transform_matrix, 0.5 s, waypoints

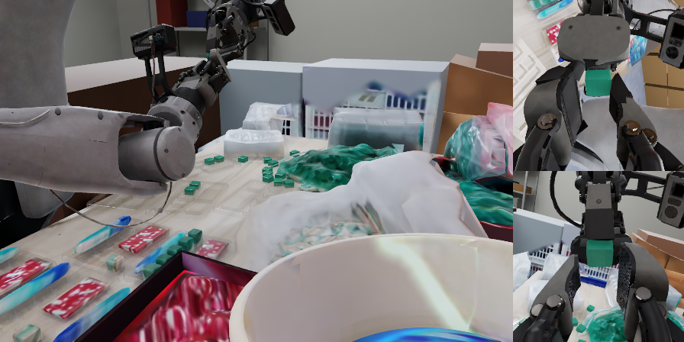R 320 121 268, 0 90 43, 95 -13 27, 30. L 320 139 283, 2 -86 -51, -31 -49 82, 18. Camera 627 -610 352, -28 90 -34, 96 30 -1
right matrix: -0.305 0.952 0.002 0.320 -0.412 -0.133 0.901 0.121 0.859 0.274 0.433 0.268; gripper: 0.030
left matrix: 0.952 -0.306 0.025 0.320 -0.136 -0.491 -0.860 0.139 0.276 0.815 -0.509 0.283; gripper: 0.018

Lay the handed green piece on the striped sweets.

right matrix: -0.303 0.953 0.001 0.319 -0.415 -0.133 0.900 0.125 0.858 0.273 0.436 0.270; gripper: 0.031
left matrix: 0.952 -0.306 0.025 0.320 -0.135 -0.491 -0.860 0.139 0.275 0.816 -0.509 0.283; gripper: 0.000
